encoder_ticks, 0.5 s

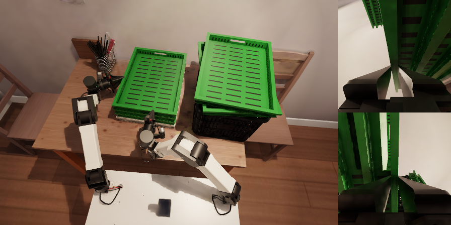R joints 65 138 78 69 70 80, 363 102 156, 100 -9 4, -4 0 100, 11. L joints 17 148 102 60 77 -101, 584 308 157, 50 -86 4, 5 -2 -100, 12. Camera -177 -16 1004, 54 3 -84, 8 -100 2
2789,3614,2940,2837,2848,2961,11,2242,3730,3204,2732,2924,902,12

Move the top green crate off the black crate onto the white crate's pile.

2793,3621,2940,2832,2852,2959,37,2244,3749,3202,2757,2934,878,37
